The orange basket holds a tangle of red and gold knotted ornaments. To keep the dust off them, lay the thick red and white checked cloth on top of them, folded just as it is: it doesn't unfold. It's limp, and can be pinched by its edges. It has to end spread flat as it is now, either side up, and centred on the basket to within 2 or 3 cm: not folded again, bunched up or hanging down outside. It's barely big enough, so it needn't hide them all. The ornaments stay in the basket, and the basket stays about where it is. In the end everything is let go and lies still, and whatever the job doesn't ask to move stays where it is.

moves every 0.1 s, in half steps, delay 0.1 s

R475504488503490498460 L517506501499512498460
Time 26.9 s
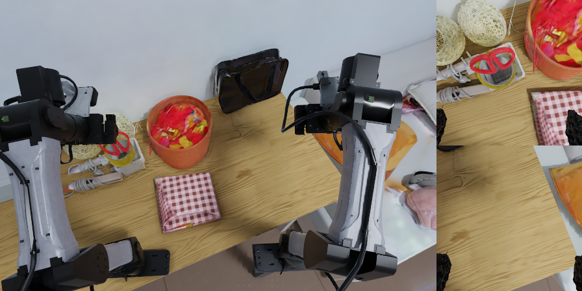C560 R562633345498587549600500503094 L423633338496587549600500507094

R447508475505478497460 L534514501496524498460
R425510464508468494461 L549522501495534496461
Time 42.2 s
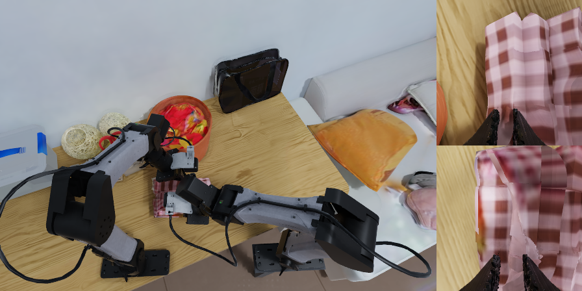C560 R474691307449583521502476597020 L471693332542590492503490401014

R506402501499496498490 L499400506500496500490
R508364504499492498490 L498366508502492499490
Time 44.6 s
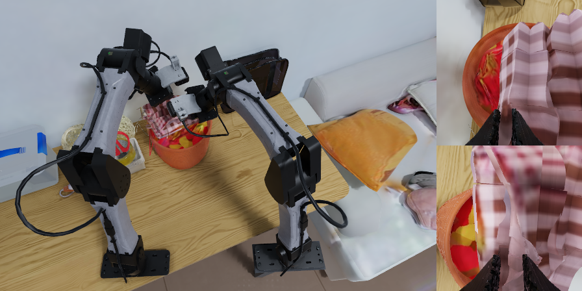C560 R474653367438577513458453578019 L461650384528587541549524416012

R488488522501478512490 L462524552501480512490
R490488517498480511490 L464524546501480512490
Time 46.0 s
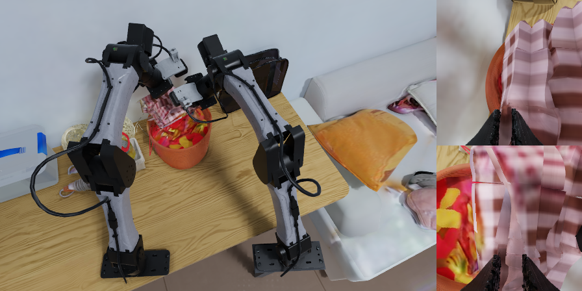C560 R473653378435575511452447570019 L458651394519587546556529422012

R492496481491492508490 L482514509498494504490
R491500479490492507490 L488500508
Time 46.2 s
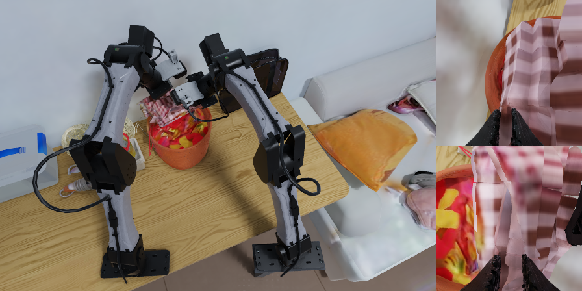C560 R473652378433573510452446570019 L456655394517588544557528423012

R491502479491494504490 L495486511506498501490
R495508482491496501490 L501482512507500500490
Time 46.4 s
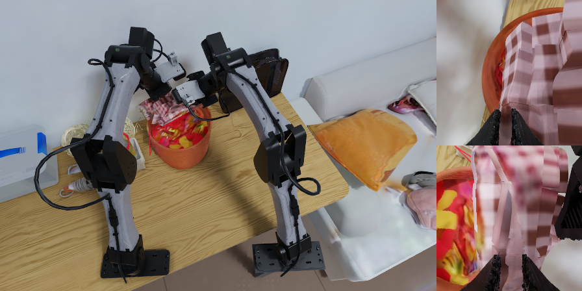C560 R473651379431572510453445569019 L455656394515589542557527423012

R498510482492498498490 L502486511507500500490
R499512484492498498490 L504494509
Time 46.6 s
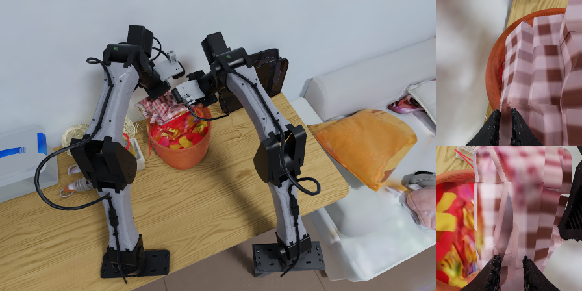C560 R473651378431571509453445569019 L455654394515589543558528423012

R498512487492498498490 L504498509
R498510487493498497490 L504498509
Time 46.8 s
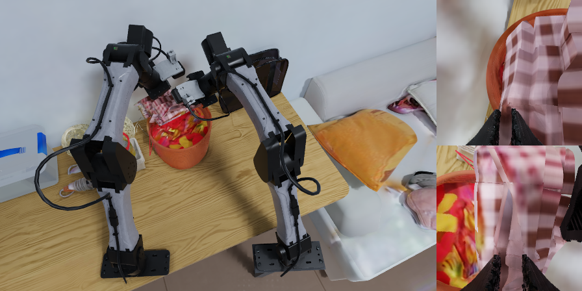C560 R473651378431571508453446569019 L455654394515589543558528423011

R498510489493498497490 L504498509
R497508492 L503498508
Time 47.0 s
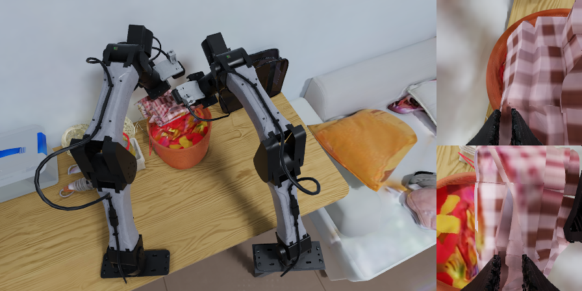C560 R473651377431572507452447570019 L455654394515589544558528423011

R497504495 L501498509
R496498498 L502500506
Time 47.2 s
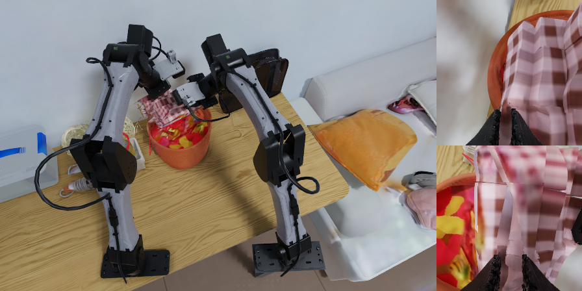C560 R473653377431573506452449571019 L455654395515588544558529424011

R496492498
R496492501
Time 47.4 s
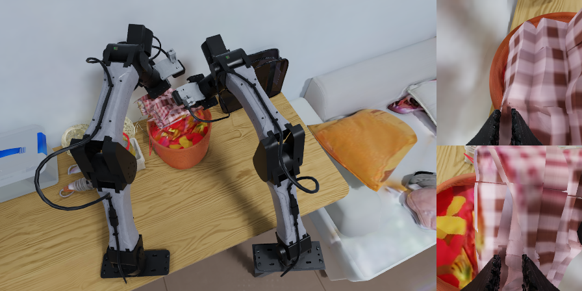C560 R473653377432573505452449571019 L455654395515588545558529424011

R496494501
R496496501
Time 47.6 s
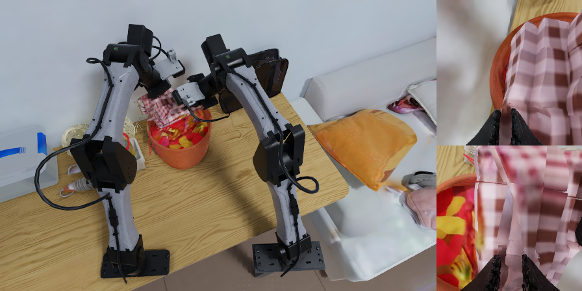C560 R473652377431573505452449571019 L455654396515588545558529424011

hold
hold
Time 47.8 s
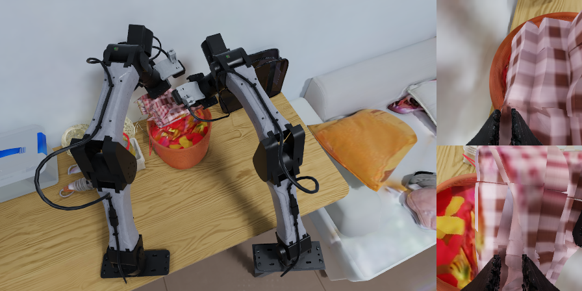C560 R473652377431572506452449571019 L455654396515588545558529424011

hold
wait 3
R496528501497500495490 L496526501496500493490
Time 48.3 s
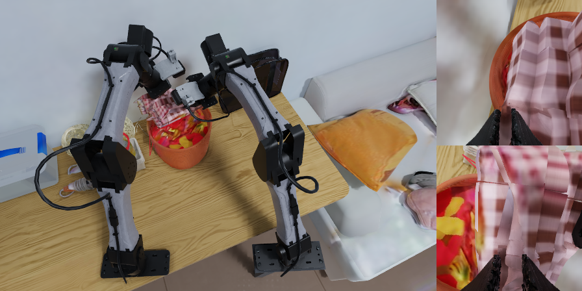C560 R473652377431572505451449571019 L455654396515588545558529424011

R491554501491502487490 L491552501491502487490
R494582499487502480490 L494572502486504478490
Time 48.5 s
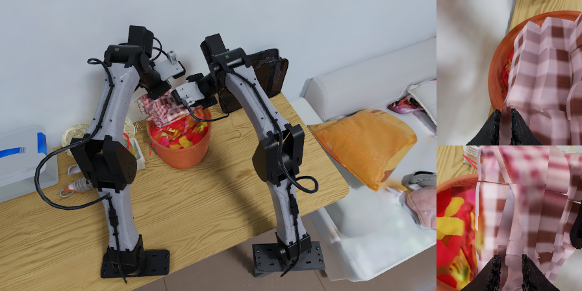C560 R473653377432573505451449571019 L454657395515589543558528423011

R503594498483504475490 L497566507488504472490
R513570498488506479490 L509538511496506476490
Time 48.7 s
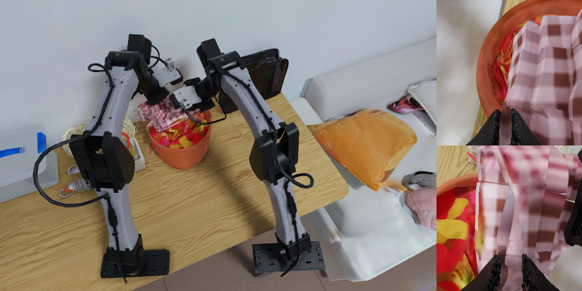C560 R471659376434575501449453572019 L452664395517591539560522423011

R527560494488508475490 L513540515492508474490
R537556490487508473490 L511540517489510473490
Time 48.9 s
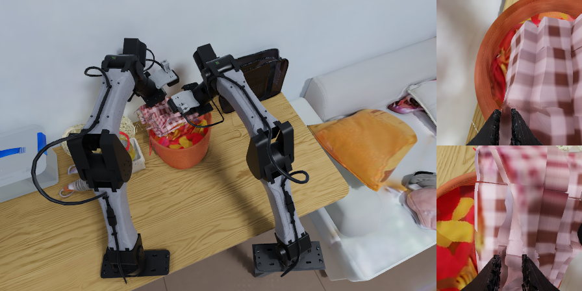C560 R470663376436577499447457573019 L450667396521590538562518424011

R535554488485508474490 L509530513489510476490
R534554487485506474490 L505520511492508477490
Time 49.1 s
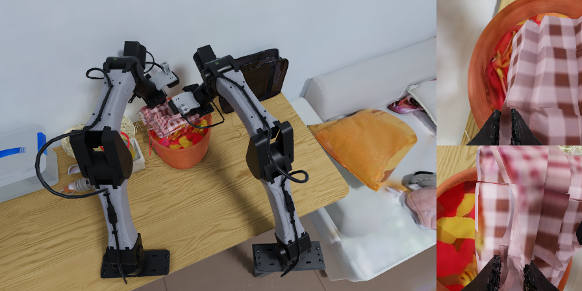C560 R471665376439579498446460574019 L450672397525590535562512423011

R533548485486506476490 L502510506491508479490
R533544485487506477490 L502512499491510482490
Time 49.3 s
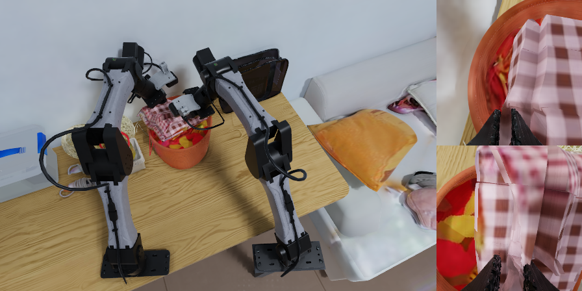C560 R472668375442581496445464575019 L450673399529589534563509423011

R533534488489506481490 L504514495490510485490
R530536487489506481490 L507514488491508489490
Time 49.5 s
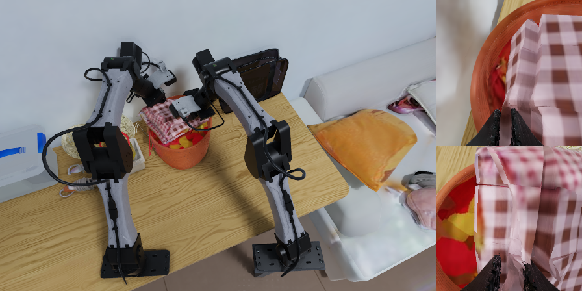C560 R472669375444582496444466576019 L449674401532588533563506422011

R528542488489506481490 L507514486492508491490
R530548492489506481490 L506518484490508492490
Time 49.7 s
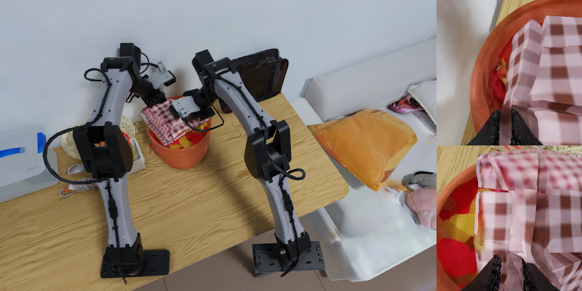C560 R472669374444583495444466576019 L449675401534588533562505422011

R530552492488506482490 L506524484489506491490
R530552494488506482490 L506530484489506491490
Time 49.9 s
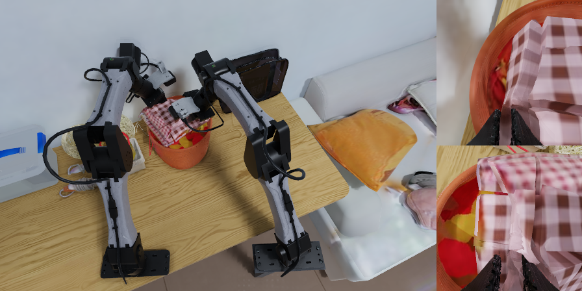C560 R472670374445583495444467576019 L450675401535588533562505422011

R530546494491506482490 L504530485490506492490
R529540497492506484490 L502528484488506493490
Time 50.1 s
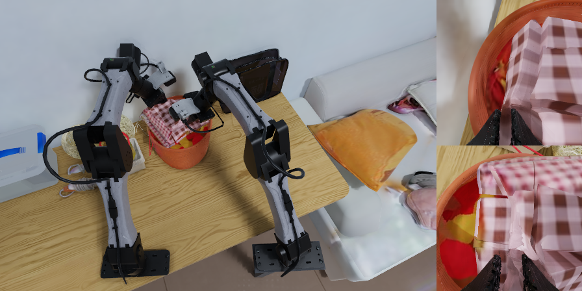C560 R472672374445584494443469576019 L450675401536587533562504421011

R528534495492506484490 L502522484489506495490
R529532497493506486490 L500522486489504495490
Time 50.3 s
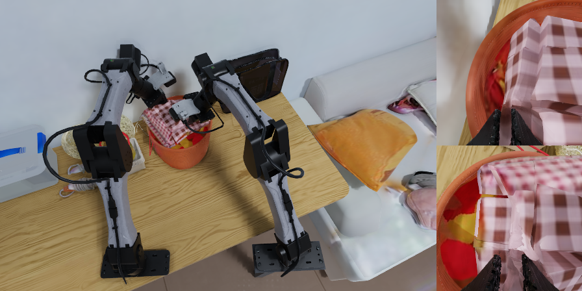C560 R472672373446584493443469576019 L450676401537587532561504421011

R528532495493506486490 L500522486489504495490
R528532495493506486490 L500522486489504495490
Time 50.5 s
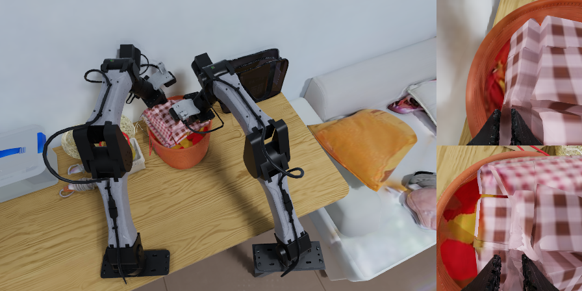C560 R473673373446584493443470576019 L450676401537587532561503421011

R527526497493506486490 L500520486489504498490
R522518497495506489490 L496516486491502501490
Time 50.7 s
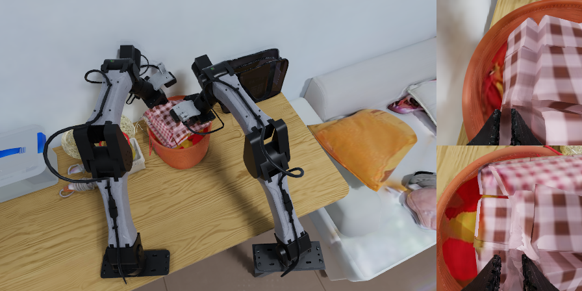C560 R473674373447585493443471577019 L451676401539586531560502420011

R522514497495506489490 L494514487492500503490
R521514498495506489490 L495512489492500503490
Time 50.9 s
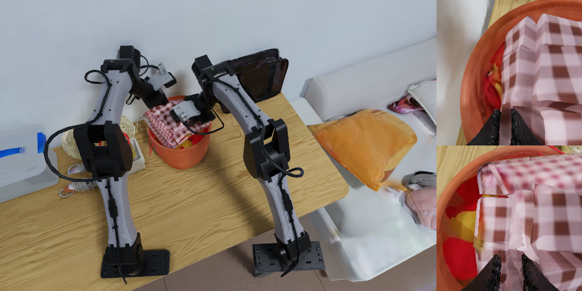C560 R473675373448585493443471577019 L451677400540586531559501420011

R519510497496504491490 L493512490493498504490
R518508498496504491490 L493510493495498503490
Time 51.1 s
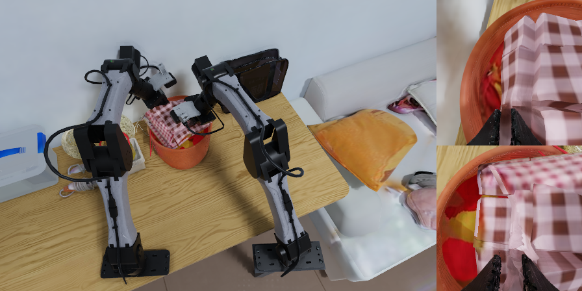C560 R473675373448585493443472577019 L451677400541586530559500419011

R517508496496504493490 L493510493495498503490
R513506494494504494490 L494508494495498503490
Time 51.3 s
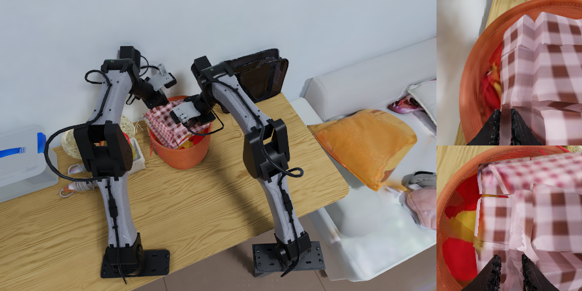C560 R473675373449586493442472577019 L451677400541586530559500419011

R511504495495504496490 L494508494
R509504496495504496490 L493508497
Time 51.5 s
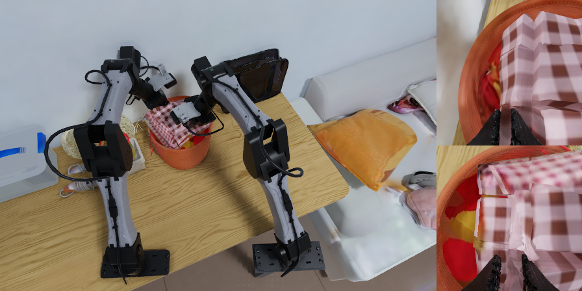C560 R474676373450586493442473577019 L451677400541586529559499419011

R509502496 L493506497
R508502497 L493506497
R508502497496502498532 L494506499498498504538
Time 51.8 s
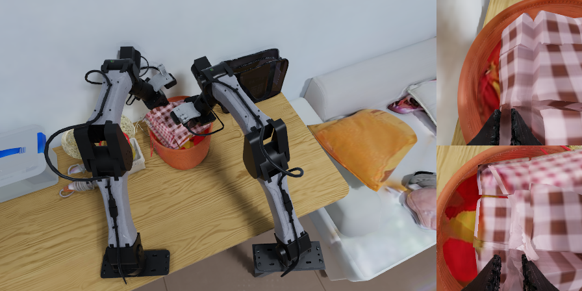C560 R474676373450586493442473577018 L452677399541587529559499419011

R506502498496502498532 L494506499499498503538
R502500503500502500525 L498500501501498502526
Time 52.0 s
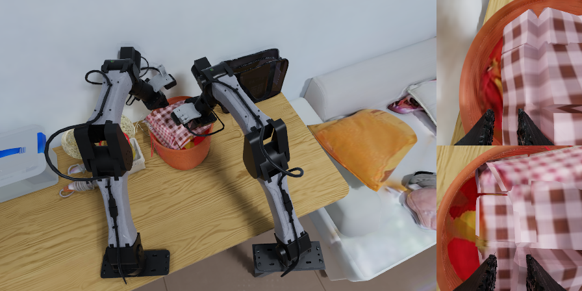C560 R476677371453588489442479578037 L450678400539587529560500420034

R483492526511500509500 L513500491
R476490526513498513500 L516500492497504495500
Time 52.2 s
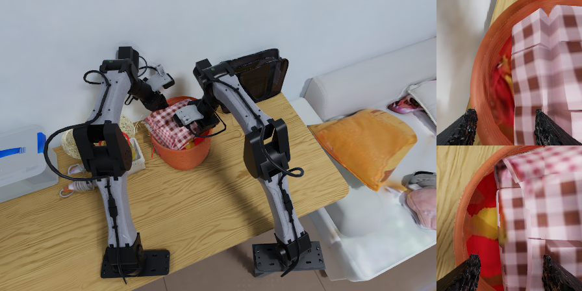C560 R478677369456589487443483580049 L449678400537588530561501420047

R475490524513496513500 L516498492497504495500
R479488519516496513500 L509496496501502494500
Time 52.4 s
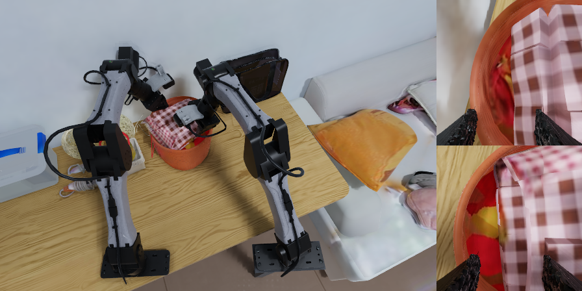C560 R478677370456589488443483580049 L449678400537588530561501420047

R486486512517496515500 L503494501504502495500
R496470508519496518500 L496482498509502496500
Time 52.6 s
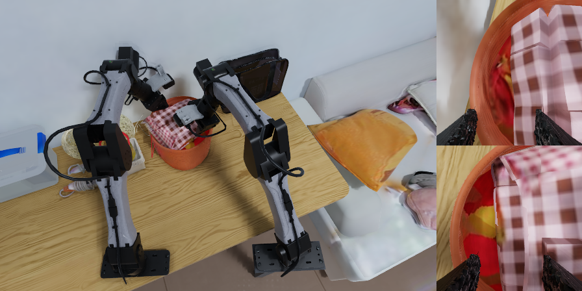C560 R478679370456589488443483580049 L449679400537588530561501420047

R502438511527496523500 L494464492517502496500
R518406498531496525500 L487436477523502494500
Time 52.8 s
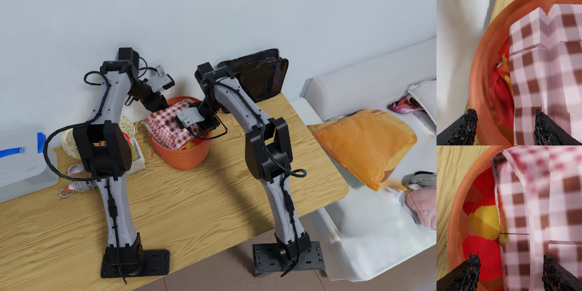C560 R478680370454588489443481580050 L449679400538587531561502420047

R532380486535496527500 L478410464528502495500
R539358464538494528500 L475382449531502496500
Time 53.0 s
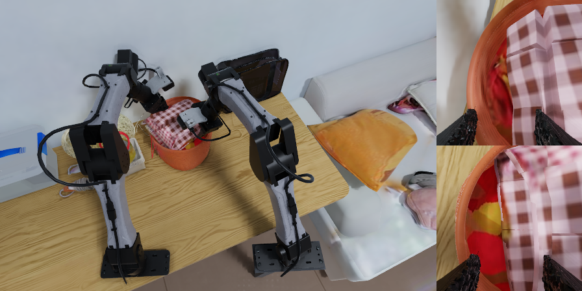C560 R481678368452587492445478580050 L448679398538587532561502421047

R538348448539492529500 L475350449538504496500
R518384459530490523500 L488352475541504497500
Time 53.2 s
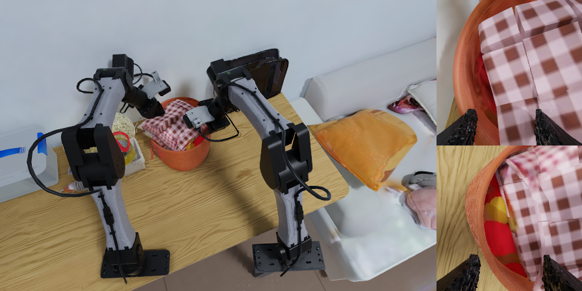C560 R486669365449586497447471580050 L446677392538587531562501421047

R515398447523490520500 L499344469543506495500
R520410433518492517500 L510348457537508494500
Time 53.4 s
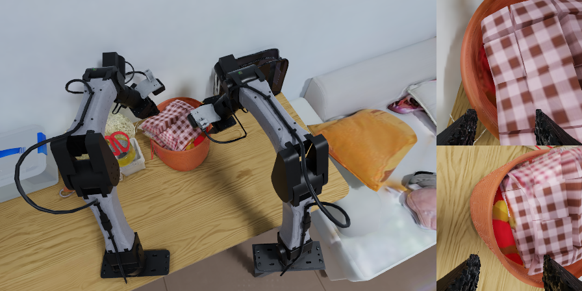C560 R489660361446584502448464577050 L443670388537586535562505422047

R518430440513492513500 L512372463532508493500
R509434463516492513500 L510388483532508493500
